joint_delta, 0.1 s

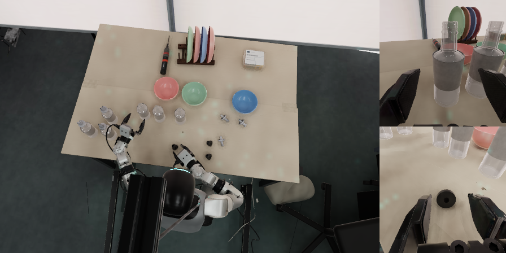R joints -27 -31 55 -26 30 27 -21, 243 54 45, 62 70 -34, 76 -64 8, 44. L joints -19 22 36 10 -13 5 -46, 354 270 102, 96 -29 -1, -29 -96 1, 70. Camera -32 -43 1367, 29 4 -96, 15 -99 0

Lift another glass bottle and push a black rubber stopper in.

R497512502520498491505501 L487500496514505496502499
